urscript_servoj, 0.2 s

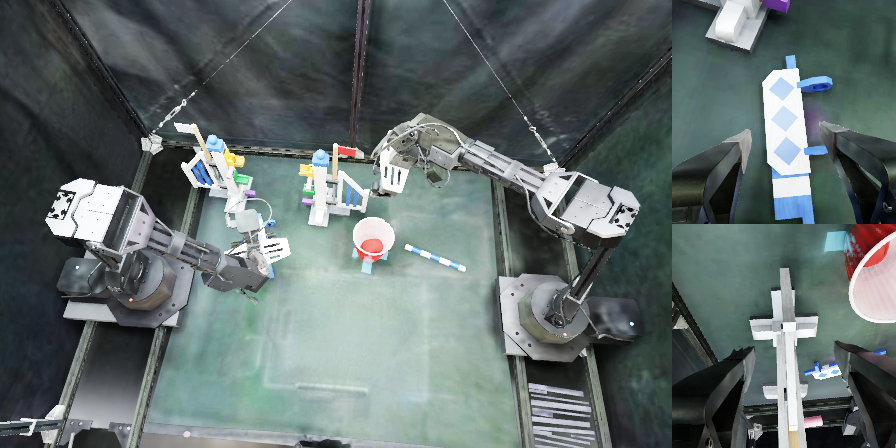R joints -35 14 -8 10 68 146, 255 -53 174, 1 25 -97, -100 6 0, 60. L joints -3 10 42 -133 -66 38, 137 233 52, 67 21 -71, 32 -95 2, 53. Camera -229 14 984, 42 2 -91, 8 -100 1
servoj([-0.6182, 0.2444, -0.1323, 0.1744, 1.1894, 2.5397]) # right
rq_move(3) # right
servoj([-0.0550, 0.1720, 0.7335, -2.3224, -1.1550, 0.6582]) # left
rq_move(31) # left

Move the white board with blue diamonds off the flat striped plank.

rq_move(0) # right
servoj([-0.0050, 0.2066, 0.7610, -2.2658, -1.0901, 0.6271]) # left
rq_move(27) # left
